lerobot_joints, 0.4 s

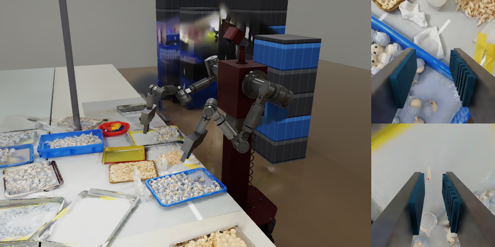R joints 161 -98 37 43 33 -103 -108, 512 -276 63, 12 -21 -97, -58 -81 11, 17. L joints -115 -91 105 -116 -24 117 19, 436 262 106, 26 -36 -90, -77 -64 4, 33. Camera 942 1681 839, -32 -88 -34, -94 34 0
{"right_j1.pos": 160.9, "right_j2.pos": -97.5, "right_j3.pos": 37.3, "right_j4.pos": 43.2, "right_j5.pos": 33.4, "right_j6.pos": -102.7, "right_j7.pos": -107.7, "right_grip.pos": 23, "left_j1.pos": -114.7, "left_j2.pos": -91.3, "left_j3.pos": 105.2, "left_j4.pos": -116.3, "left_j5.pos": -24.1, "left_j6.pos": 117.1, "left_j7.pos": 19.1, "left_grip.pos": 45}

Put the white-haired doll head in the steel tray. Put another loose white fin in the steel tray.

{"right_j1.pos": 160.9, "right_j2.pos": -97.5, "right_j3.pos": 37.3, "right_j4.pos": 43.2, "right_j5.pos": 33.4, "right_j6.pos": -102.7, "right_j7.pos": -107.7, "right_grip.pos": 23, "left_j1.pos": -112.1, "left_j2.pos": -85.4, "left_j3.pos": 92.3, "left_j4.pos": -128.0, "left_j5.pos": -25.2, "left_j6.pos": 133.4, "left_j7.pos": 24.3, "left_grip.pos": 44}
